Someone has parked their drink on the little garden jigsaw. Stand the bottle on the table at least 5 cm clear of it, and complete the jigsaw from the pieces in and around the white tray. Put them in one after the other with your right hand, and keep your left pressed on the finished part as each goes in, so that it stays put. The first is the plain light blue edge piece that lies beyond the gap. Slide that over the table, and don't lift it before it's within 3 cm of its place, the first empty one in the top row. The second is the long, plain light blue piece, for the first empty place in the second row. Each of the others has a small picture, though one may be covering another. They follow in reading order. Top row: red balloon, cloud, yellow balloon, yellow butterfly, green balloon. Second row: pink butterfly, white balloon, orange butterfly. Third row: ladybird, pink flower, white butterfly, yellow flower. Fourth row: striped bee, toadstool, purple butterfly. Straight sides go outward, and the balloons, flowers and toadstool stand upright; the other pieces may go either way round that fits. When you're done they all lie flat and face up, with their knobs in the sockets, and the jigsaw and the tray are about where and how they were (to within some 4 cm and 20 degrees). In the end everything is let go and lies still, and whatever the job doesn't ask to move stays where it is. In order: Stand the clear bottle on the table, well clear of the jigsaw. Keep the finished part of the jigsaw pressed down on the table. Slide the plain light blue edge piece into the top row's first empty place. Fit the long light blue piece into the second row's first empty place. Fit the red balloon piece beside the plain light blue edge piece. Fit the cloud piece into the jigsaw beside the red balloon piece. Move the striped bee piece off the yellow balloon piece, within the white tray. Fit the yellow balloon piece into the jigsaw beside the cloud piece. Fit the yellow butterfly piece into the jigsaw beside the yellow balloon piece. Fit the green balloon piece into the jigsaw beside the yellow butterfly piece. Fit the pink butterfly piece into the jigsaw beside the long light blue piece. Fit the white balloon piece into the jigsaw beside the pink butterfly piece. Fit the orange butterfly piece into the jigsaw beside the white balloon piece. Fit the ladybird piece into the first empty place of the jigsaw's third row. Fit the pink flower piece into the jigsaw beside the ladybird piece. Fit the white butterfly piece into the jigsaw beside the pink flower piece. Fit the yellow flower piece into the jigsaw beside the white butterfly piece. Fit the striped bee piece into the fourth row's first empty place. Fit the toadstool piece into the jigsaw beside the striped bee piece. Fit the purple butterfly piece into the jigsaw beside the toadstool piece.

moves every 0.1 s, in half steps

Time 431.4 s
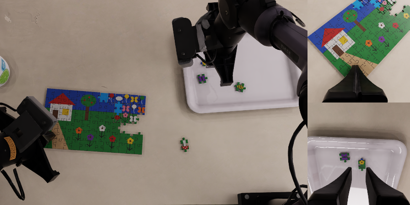C572 R552699333501600501489499599023 L471706294541585532564498423000

R511516512501494498500 L491508492
R505516511 L490508493
R502518508501496498500 L490508493
R502520504498494499500 L490508493
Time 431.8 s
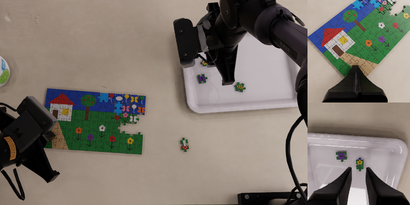C572 R553701334500600501487499599023 L471706294541585532564498423000

R503520502498494499500 L491508492
R504516501 L491508492
R503510499 L490508493
R504508498 L490508493
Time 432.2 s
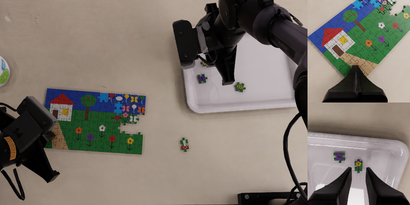C572 R553702335500600502484498599023 L471706294541585532564498423000

R505508496 L490508493
R504508498 L491508492
R504508498 L491508492
R502506497 L490508493
L490508493
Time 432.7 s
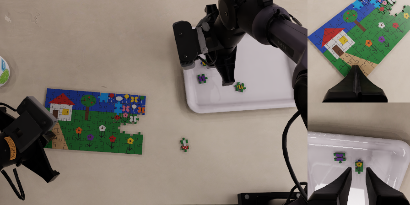C572 R553703335501600501484499599023 L471706294541585532564498423000

L490508493
L491508492
L491508492
L490508493
L490508493
R502508501 L490508493
R502512501 L491508492
R501514503 L491508492
R501514503 L490508493
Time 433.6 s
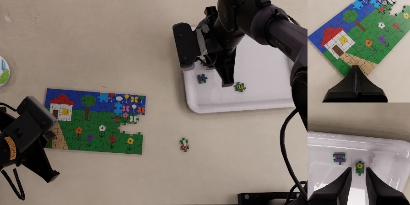C572 R553705334501600500485500599023 L471706294541585532564498423000

R501514503 L490508493
R501510503 L490508493
R501510503 L491508492
R501510503 L491508492
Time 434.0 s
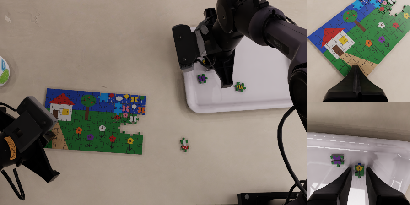C572 R554707335501600500485500599023 L471706294541585532564498423000

R499508502 L490508493
R500506500 L490508493
R500504500 L490508493
R500506500 L491508492
R500506500 L491508492
R500504500 L490508493
R500504500 L490508493
R500504500 L490508493
R500504500 L491508492
R500504500 L491508492
R500504500 L490508493
R500504500 L490508493
R500504500 L490508493
R500504500500498500486 L491508492
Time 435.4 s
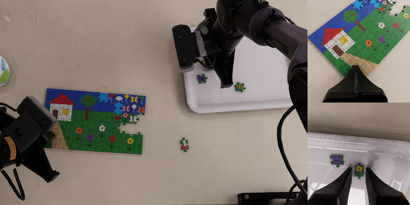C572 R554707335501600501485500599019 L471706294541585532564498423000

R500504500500498500486 L491508492
R501504498500498500494 L490508493
R500504500 L490508493
R500504500 L490508493
R500504500 L491508492
R500496500500500500504 L491508492
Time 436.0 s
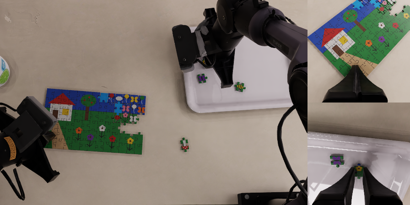C572 R554707335501600501484499599013 L471706294541585532564498423000

R500486500 L490508493
R500462500 L490508493
R500438500 L490508493
R499442502 L491508492
